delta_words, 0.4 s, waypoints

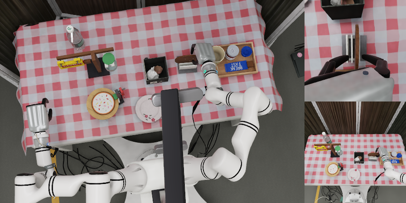R 187 1696 500, -35 94 -2, -7 -1 100, 27, tips 2 75 129, 4 125 136, -8 89 82, -26 88 79, -46 93 78. L -441 1598 254, 17 81 55, -21 -52 83, 26, tips -3 71 131, -1 120 138, 9 85 83, 27 86 78, 45 93 75. Camera 1814, 0 99 17, 100 0 0

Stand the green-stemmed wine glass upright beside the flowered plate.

R left 2 up 33 near 1 ccw 1 tipleft 1 open 44t501485502i500515503m500500500l500500500 L right 0 open 4t500500500l500500500
